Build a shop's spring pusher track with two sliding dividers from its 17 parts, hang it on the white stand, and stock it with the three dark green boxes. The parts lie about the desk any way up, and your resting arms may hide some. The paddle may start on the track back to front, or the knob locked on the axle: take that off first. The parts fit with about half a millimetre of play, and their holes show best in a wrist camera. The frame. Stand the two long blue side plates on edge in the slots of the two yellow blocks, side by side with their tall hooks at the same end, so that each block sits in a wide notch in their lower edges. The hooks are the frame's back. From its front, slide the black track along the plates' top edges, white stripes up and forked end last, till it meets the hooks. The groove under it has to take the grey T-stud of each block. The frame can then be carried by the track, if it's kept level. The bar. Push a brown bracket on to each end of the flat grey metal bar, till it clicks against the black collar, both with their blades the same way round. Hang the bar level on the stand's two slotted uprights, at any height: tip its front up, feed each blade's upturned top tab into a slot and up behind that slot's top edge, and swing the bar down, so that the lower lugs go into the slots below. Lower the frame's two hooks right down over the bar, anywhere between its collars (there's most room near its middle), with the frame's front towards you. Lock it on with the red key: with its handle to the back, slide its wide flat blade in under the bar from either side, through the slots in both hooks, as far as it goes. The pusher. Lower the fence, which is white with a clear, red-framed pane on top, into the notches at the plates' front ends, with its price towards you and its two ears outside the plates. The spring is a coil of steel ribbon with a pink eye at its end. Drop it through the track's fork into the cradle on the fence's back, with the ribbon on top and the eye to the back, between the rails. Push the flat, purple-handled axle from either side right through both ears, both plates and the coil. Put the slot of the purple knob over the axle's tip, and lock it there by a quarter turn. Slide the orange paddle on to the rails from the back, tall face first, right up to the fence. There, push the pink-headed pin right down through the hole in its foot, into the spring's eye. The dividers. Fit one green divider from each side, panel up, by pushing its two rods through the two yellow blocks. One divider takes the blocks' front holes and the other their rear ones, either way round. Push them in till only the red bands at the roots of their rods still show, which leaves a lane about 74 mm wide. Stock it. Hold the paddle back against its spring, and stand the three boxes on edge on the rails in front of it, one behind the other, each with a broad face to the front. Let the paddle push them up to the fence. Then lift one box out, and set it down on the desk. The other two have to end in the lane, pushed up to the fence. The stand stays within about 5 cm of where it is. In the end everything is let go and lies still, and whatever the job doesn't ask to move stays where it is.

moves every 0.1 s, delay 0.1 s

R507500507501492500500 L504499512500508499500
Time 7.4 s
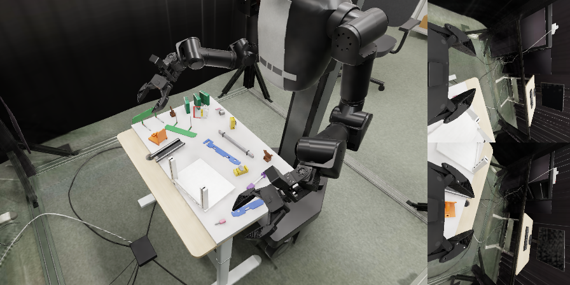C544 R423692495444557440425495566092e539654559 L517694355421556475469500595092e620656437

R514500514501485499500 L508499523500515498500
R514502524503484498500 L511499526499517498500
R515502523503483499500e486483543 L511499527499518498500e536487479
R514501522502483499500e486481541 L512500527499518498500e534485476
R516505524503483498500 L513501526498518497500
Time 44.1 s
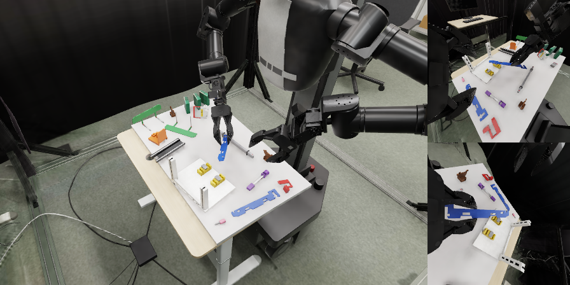C544 R514716465507568427405527515028e508629588 L540693430438576519573565478073e655606393

R508490491494515490490 L495502520494510512460
R507491491494515490490 L495502519493510512461
R507490491493514490490 L495502519492510512471
R507491492493514489490 L494501518492509513484
R506492492493514489490 L495502519492508512494
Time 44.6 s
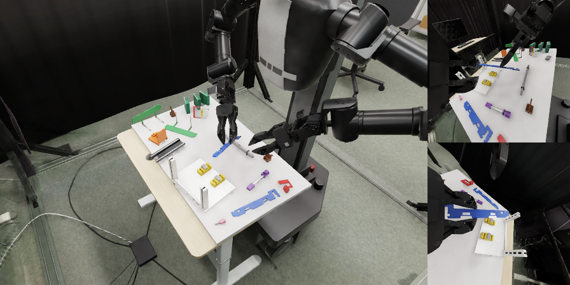C544 R517710460498557418418546535028e517632590 L536692439425562522549575455020e656612398

R506492492493514489490 L493503520492508512500
R506492492493514489490 L490503521492508513500
R505497496496508494490e520507501 L485509516494505509500
R504501500499502498490e511503501 L482513512498502504500
L481509508499501503500
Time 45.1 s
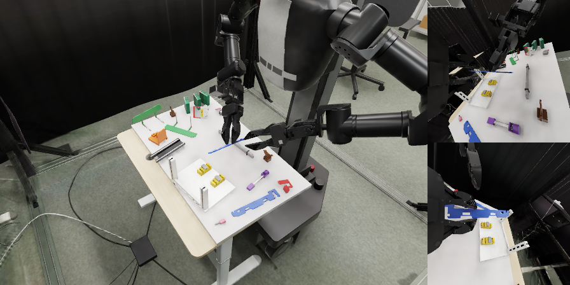C544 R519706457491550414432560542028e525635591 L531694447418552524531575442018e657621405

L489505505
L491505504
L491506504
L491506503
L493506502
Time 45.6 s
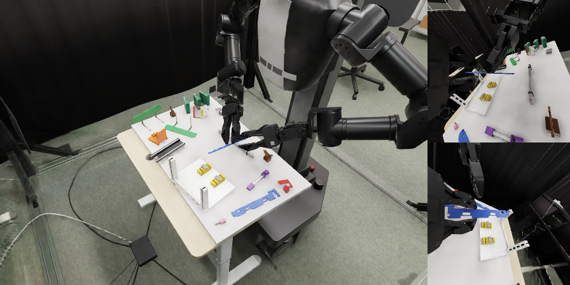C544 R519707457490550414432560542028e526635591 L524697449417550524528575441018e654629410

L493505502
L494504502
L494504502
L494505502
L496504501
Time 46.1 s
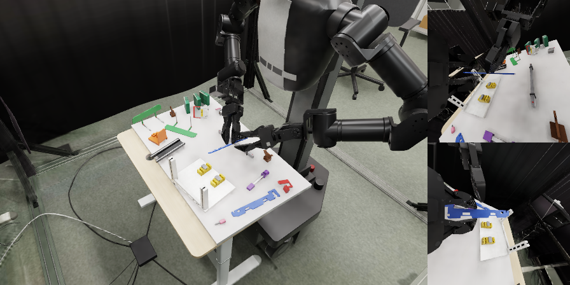C544 R519707457491550414432560542028e526635591 L521699450417550524528576441018e652632412

L499502501
hold
hold
L494506503
L487510505
L486510504
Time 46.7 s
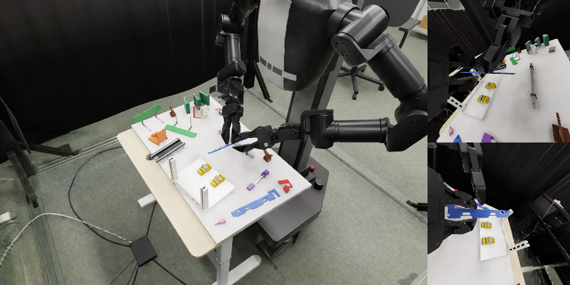C544 R519707457491550414432560542028e526635591 L518702451417550524529575441018e649635413

L487508503
L488508504
L488507504
L493505502500500499482
L498502500500499499482
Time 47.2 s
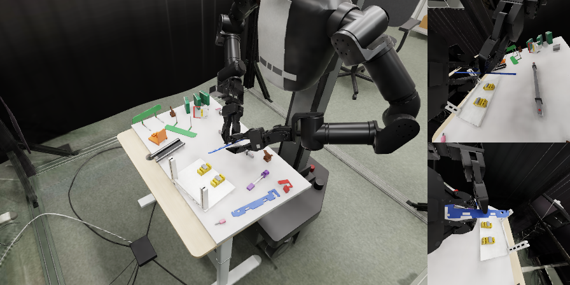C544 R519707457491550414432560542028e526635591 L513705453417550524529575441015e645640416

L500500500500499500488
hold
hold
hold
R500500500500500500514
R500500500500500500514
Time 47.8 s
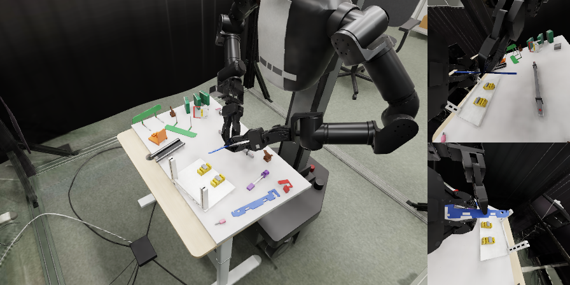C544 R519707457491550414432560542029e526635591 L513705453417551523530575441004e645640417

R500500500500500500512
R500500500500500500505
hold
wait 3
R500497505
R501495509
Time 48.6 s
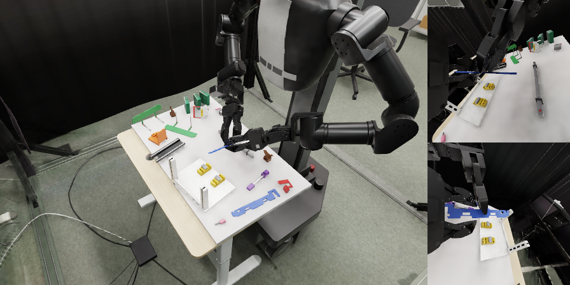C544 R519706458491550414432560542041e526635591 L513705453417551523529575441004e645640417

R500494509
R500496505
R499496504
R500496506
R500496507
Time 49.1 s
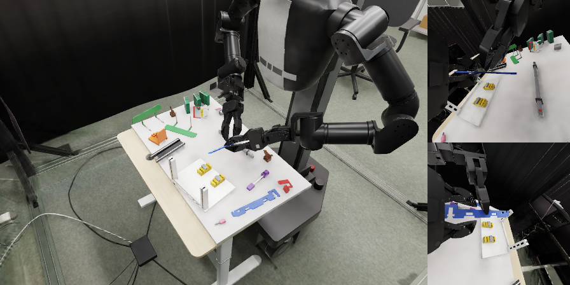C544 R519705461491550414432560542041e525632594 L513705453417551523529575441004e645640417

R501496507
R500495505
R500497503
R499498501
hold
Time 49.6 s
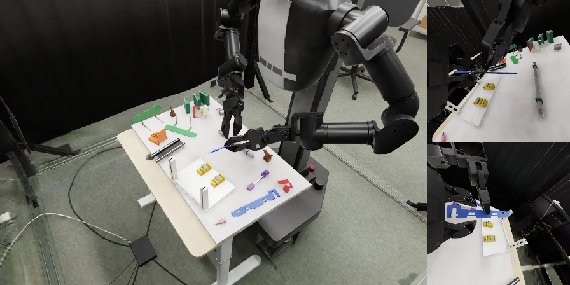C544 R520703463491550414432560542041e524630596 L513705453417551523529575441004e644640415

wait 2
L493493497493505498497
L486486495487510496497
L484485492485512497497
L490493494485512496497
L494499495485512496497
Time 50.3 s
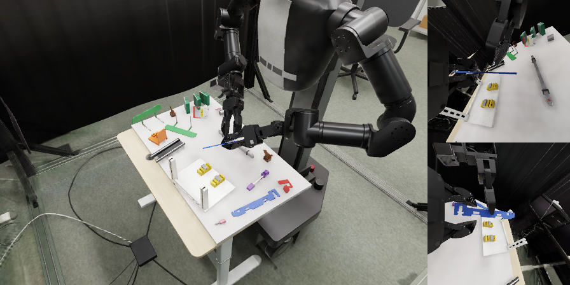C544 R519703463491550414432560542041e524630596 L510703452425562525524560423004e637640409

L493497495485512497497
L493498495486512496497
L492498496486513496497
L491497496487514496497
L492498496487514496497
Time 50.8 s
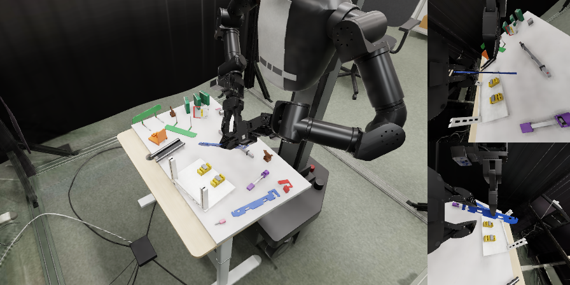C544 R519703463491550414432560542041e524630596 L508702451437573525507538408004e623640401

L492498494487513496497
L493499495488514496497
L491499495489515496497
L491499495489515496497
L491498496490515496497
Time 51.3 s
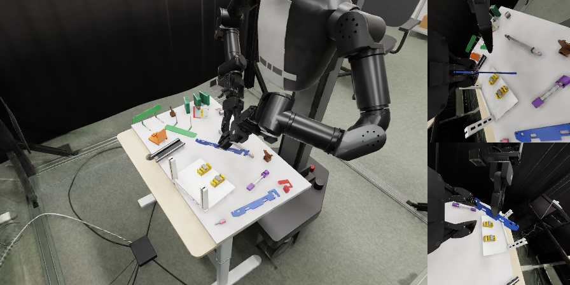C544 R519703463491550414432560542041e524630596 L505703450449583524486519403004e608639397

L493500496490515495497
L493505495490516495497
L492509496491516496497
L493522495491516495497
L495532496492517495497
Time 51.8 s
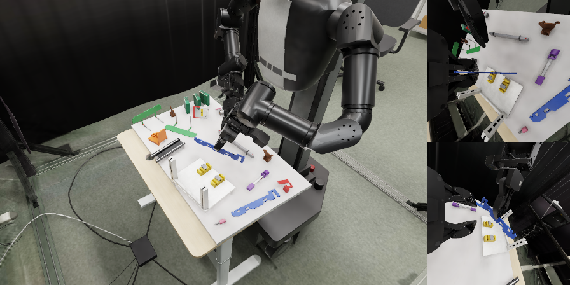C544 R519703463491550414432560542041e524630596 L503706449463590523459506409004e590634395

L498522497495510496497
L499521496496509497497
L497525497496511497497e478487499
L498527494494510496497
L498515495496505498497
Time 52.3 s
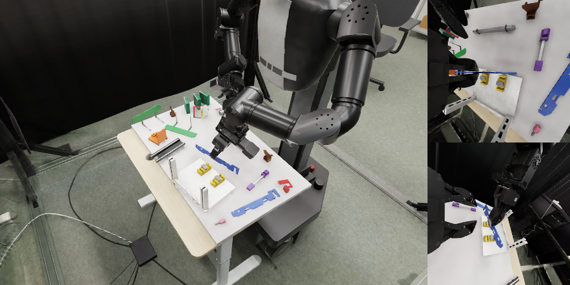C544 R519703463491550414432560542041e524630596 L501719448474594522440502420004e578629394

L498512497497504499497
L498513497498505498497
L498513497498505498497
L498510496497504499497
L499509497498504499497
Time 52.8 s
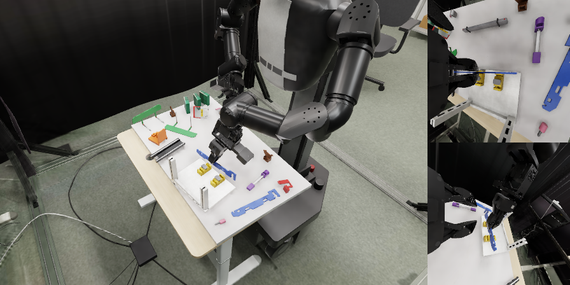C544 R519703463491550414432560542041e524630596 L501726448480596520432501426004e572627397

L498507497499503499497
L497507495498502499497
L497507497498503499497
L498506498498503500497
L498503497
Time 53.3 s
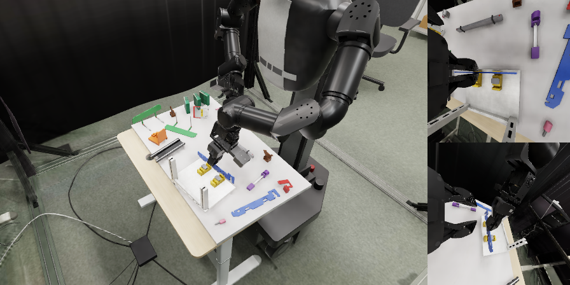C544 R519703463491550414432560542041e524630596 L500730448482596520429501430004e569626398

L499501497
L498500497
L498500497
L498500497
L498500497
L498500497
L499499498
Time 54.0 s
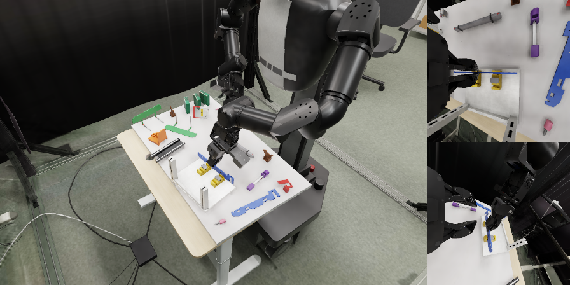C544 R519703463491550414432560542041e524630596 L500730447482597519428500431004e569626398

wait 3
L500501499
L499502499
L499504499
L500505499
L501505500
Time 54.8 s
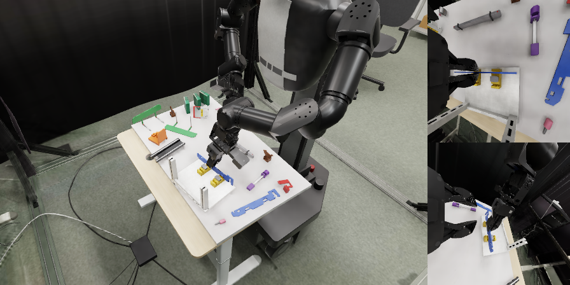C544 R519703463491550414432560542041e524630596 L499731446482597518428500430004e569626398

L501505501
L501504501
L501504501
L501504501
L501504501
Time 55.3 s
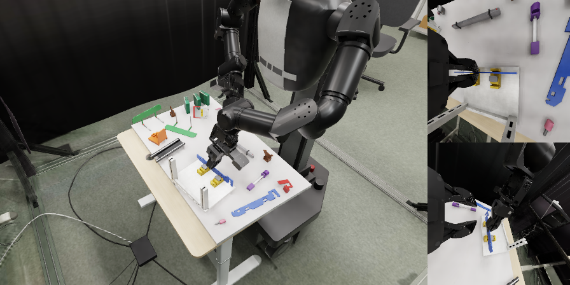C544 R519703463491550414432560542041e524630596 L499733446482597518428500430004e569627399

L501504501
L501504501
L502505501
L502505500
L503505500
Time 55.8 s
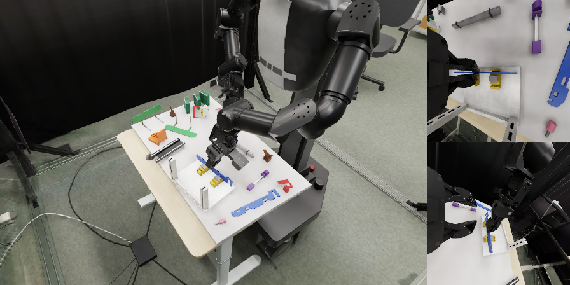C544 R519703463491550414432560542041e524630596 L499733447481596519428500431004e568627399

L504505500
L504505499
L504505499
L504505499
L504505499
L504505499
L504505499
L505505499
L505505499
L504505499
L504505499
L505505499
L505502499
L504499499
L504497499
L502494500
L500493501
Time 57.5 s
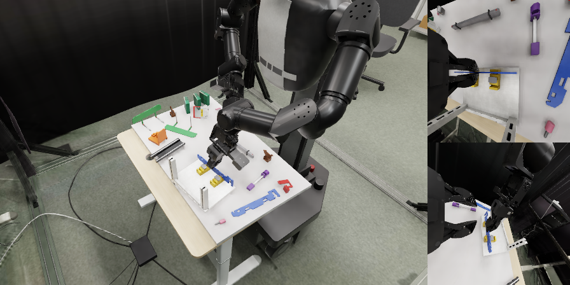C544 R519703463491550414432560542041e524630596 L500732447482597519428500431004e569627399

L500492501
L500495500
L499498500
hold
hold
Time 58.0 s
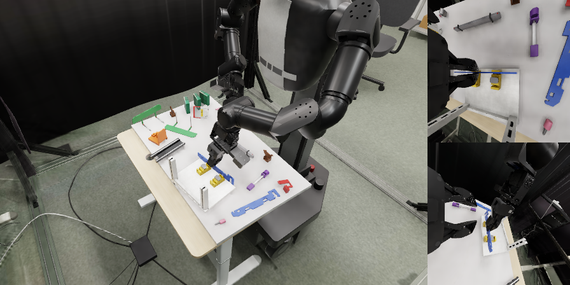C544 R519703463491550414432560542041e524630596 L500730447482597519428500431004e569626398

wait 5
L499501500
L498501500500501499497
L498503500
L497503499
L500505499
L500505500
L501505500
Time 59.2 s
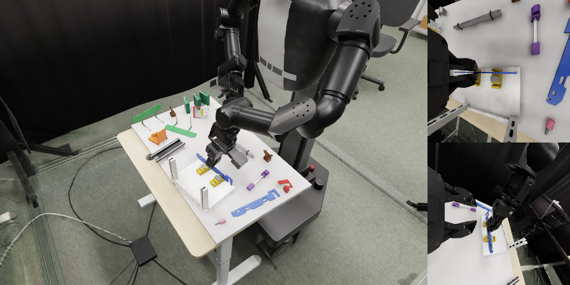C544 R519703463491550414432560542041e524630596 L499732447483597519428500431004e567626399

L502505500
L502504500
L501504500
L501504501
L501504501
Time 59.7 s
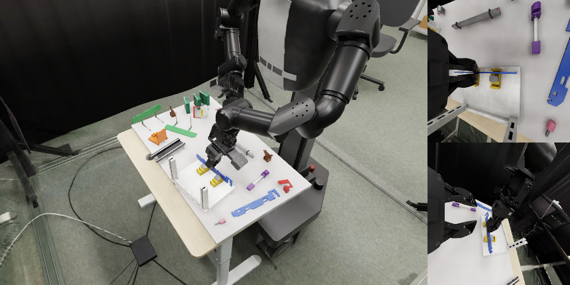C544 R519703463491550414432560542041e524630596 L499733447483597519428500431004e567627400

L502505501
L503506500
L504505499
L504505499
L504505499
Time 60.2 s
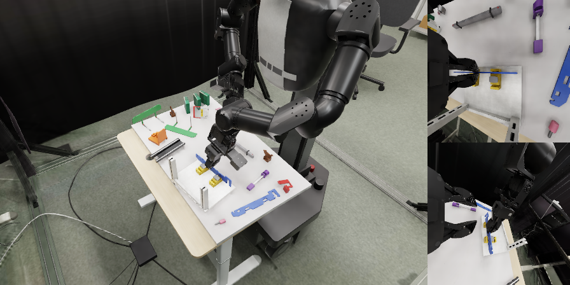C544 R519703463491550414432560542041e524630596 L498733448482597519428500431004e567627400

L504505499
L505505499
L505504499
L505504499
L504504499
L504504499
L504504498
L504504498
L504504499
L504504499
L504502498
L504499498
L504497498
L501495500
L500494499
L499494499
L501495499
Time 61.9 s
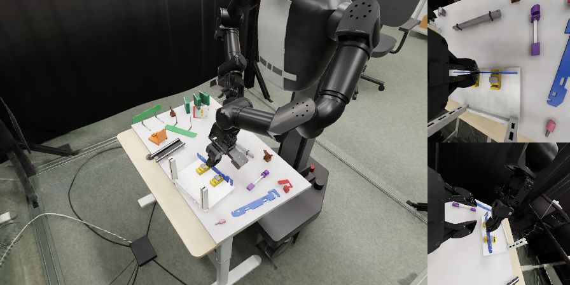C544 R519703463491550414432560542041e524630596 L499732447483597519427501431004e568626399

L502495499500499501497
L502497499
hold
hold
hold
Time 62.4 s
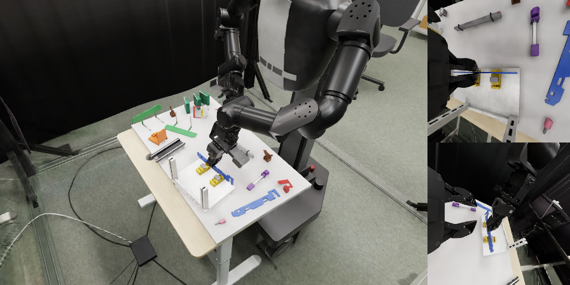C544 R519703463491550414432560542041e524630596 L500730447482597519428500431004e568626399

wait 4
L499501500
L498501501499501499497
L497502501
L497501501499501499497
L498503499
L498504500499501499497
L499505500
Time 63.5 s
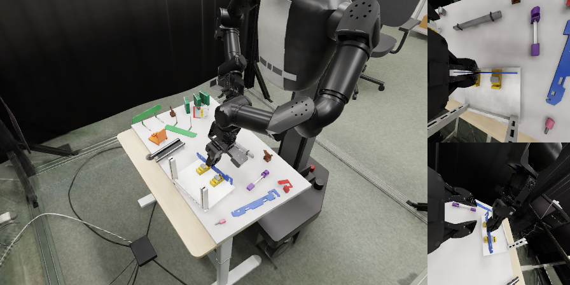C544 R519703463491550414432560542041e524630596 L499732447484597517427501431004e566626400

L499504500
L499503499
L500503500
L500503500
L500504500
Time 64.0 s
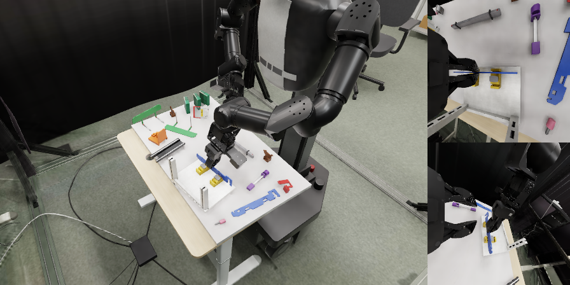C544 R519703463491550414432560542041e524630596 L499733447484597517427500431004e566626401

L500504500
L500504501
L501503500
L501503500
L500503500
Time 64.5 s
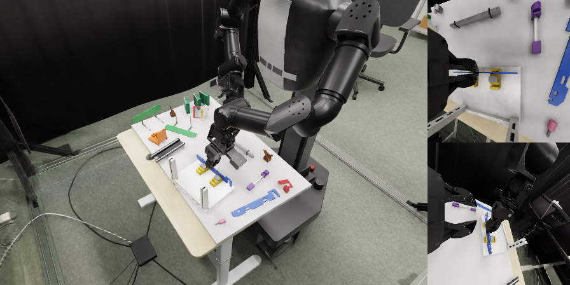C544 R519703463491550414432560542041e524630596 L499734447484597517427500431004e566627401

L500502500
hold
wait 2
L500504500
L501507500
L501507500
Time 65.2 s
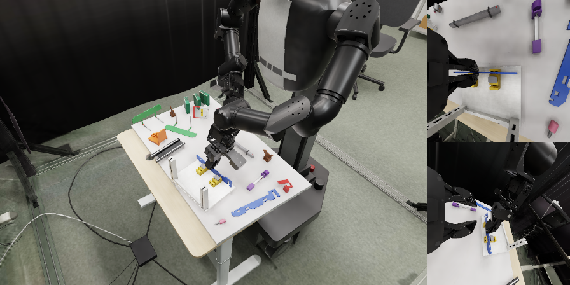C544 R519703463491550414432560542041e524630596 L499735447484597517427500432004e565627402

L501504500
hold
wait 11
L501502500500500500514
L501502500500500500514
L501501500500500500511
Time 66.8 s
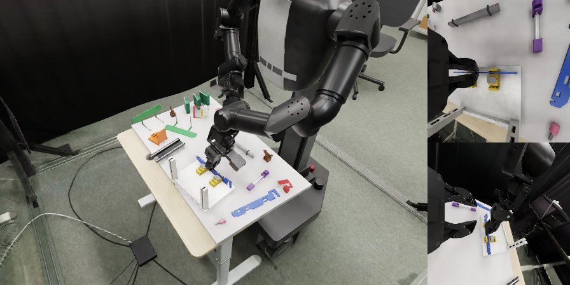C544 R519703463491550414432560542041e524630596 L499736448484597517427501432008e565628402

L500500499500500500505
hold
hold
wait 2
L503487497
L505474494
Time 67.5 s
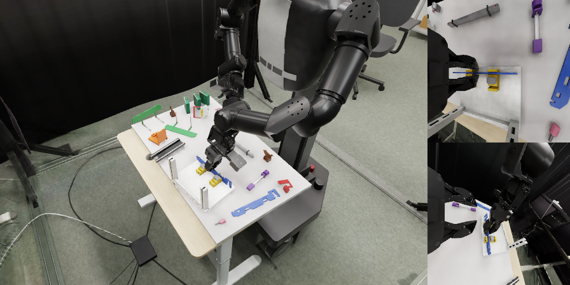C544 R519703463491550414432560542041e524630596 L500735447486597517427501432016e567627401

L511472488499496501500
L519478483499491502500
L523484484500491501500
L524489484499488502500
L525491482499483503500
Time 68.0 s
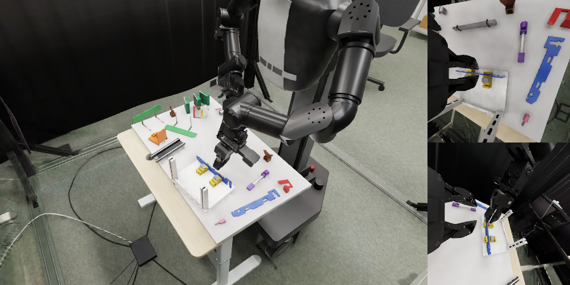C544 R519703463491550414432560542041e524630596 L509725439480597512438497422016e578627393

L519496491500489501500
L515498491500489502500e522503494
L516497489500485504500e529504494
L523500483499482503500
L522500486500481503500
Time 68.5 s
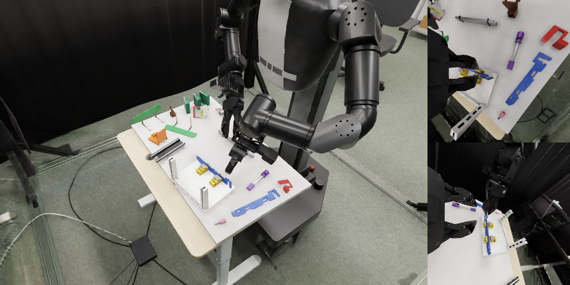C544 R519703463491550414432560542041e524630596 L518724433474596505458494410016e593630390

L521500488500482504500
L521500486500482504500
L522500487501482504500
L522500486500482504500
L523501486501482504528
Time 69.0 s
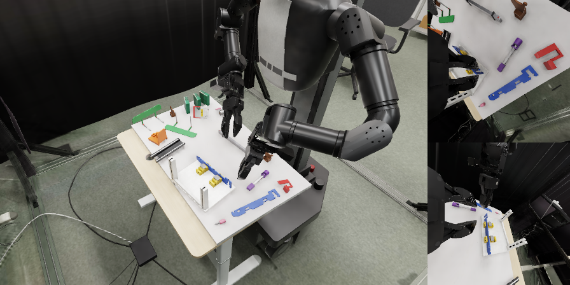C544 R519703463491550414432560542041e524630596 L529724424466594494494491401016e614631390

L523501488501483505528
L525503485501483505523
L526505486501483505511
L528511483501483505500
L527516486501485505500
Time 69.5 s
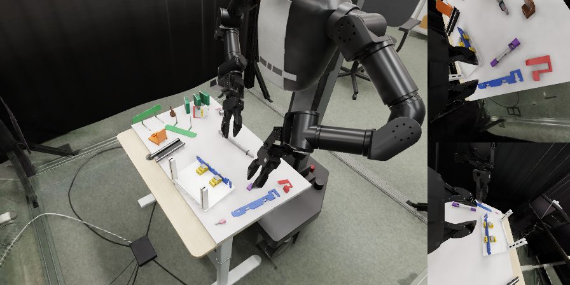C544 R519703463491550414432560542041e524630596 L540725416459590484527495404046e630627390

L522514490501490503500
L517514493501493501500
L513513491500494502500
L512512492500495502500
L512511494501496501500
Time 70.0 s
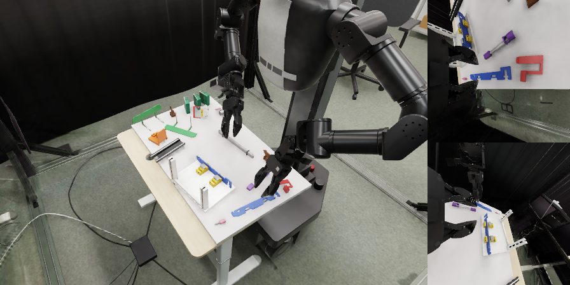C544 R519703463491550414432560542041e524630596 L547732412457588479541498409046e638625392

L509509496
L508507496500498500500
L506506497500497501500
L506506498
L506506498500498500500
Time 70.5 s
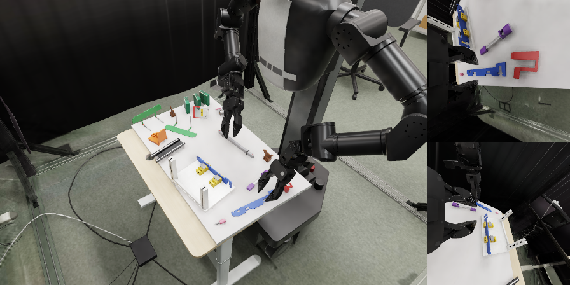C544 R519703463491550414432560542041e524630596 L551735410456587478544499410046e640625393

L505506498500497501500
L504504499
L503502501
hold
hold
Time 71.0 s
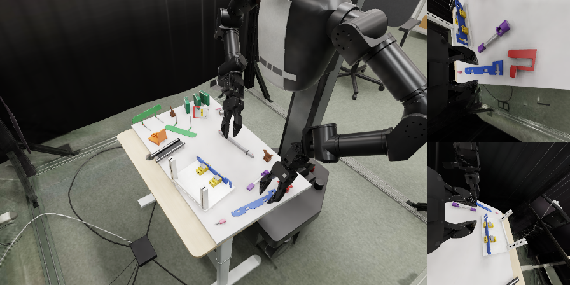C544 R519703463491550414432560542041e524630596 L552736409456587476547500412046e640626395

L495508501
L491515502
L490516500
L492514498
L495508497500500500460
L498502499500500500460
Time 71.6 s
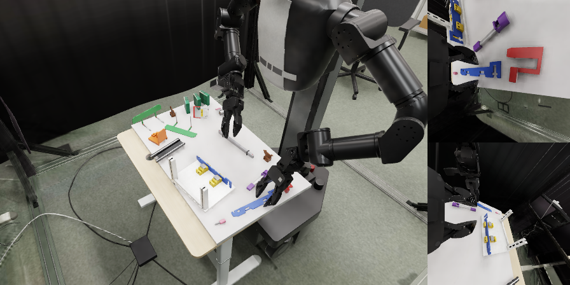C544 R519703463491550414432560542041e524630596 L548742409456587476547500412042e638630397

L501502501500500499462
L502503502501500499472
L502503502501500499472
L503503502501500499472
L503496501
L503490501
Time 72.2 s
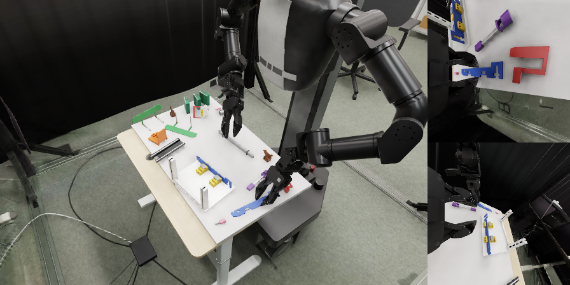C544 R519703463491550414432560542041e524630596 L548742409456587477547501412028e638629396

L501481500
L499474500
L499482500
L499494500
hold
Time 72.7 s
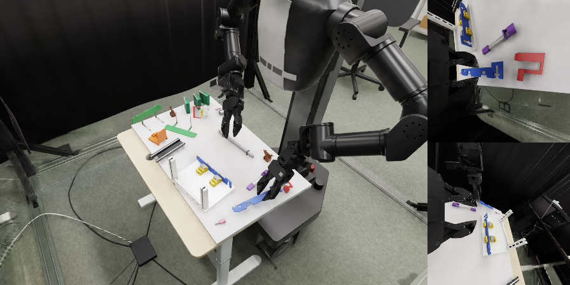C544 R519703463491550414432560542041e524630596 L548734409456587477547501412028e639625393

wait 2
R498498499501496506500 L492494506505505500490
R497497498503491512500 L484488512510511500490
R495495496503489515500 L476482509510512502490
R495494495502489515500 L476481508510512502490
R496494496503488514500 L478482511511512502490
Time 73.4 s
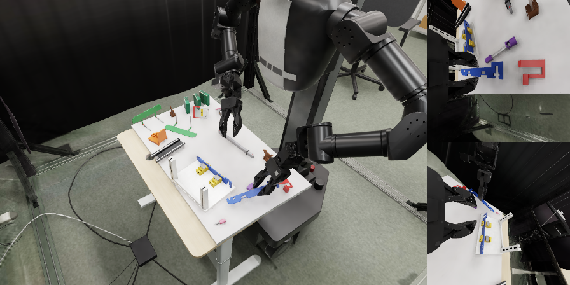C544 R518702462492552415418545535041e520629595 L543730415454589497533514407028e636622390

R496494497503488514500 L477482509511512501490
R494493496502489515500 L478484509511512500490
R496495496502488515500 L475483508511511501490
R496494496502488514500 L476483510511511500490
R495494496502488514500 L476484510511512499490
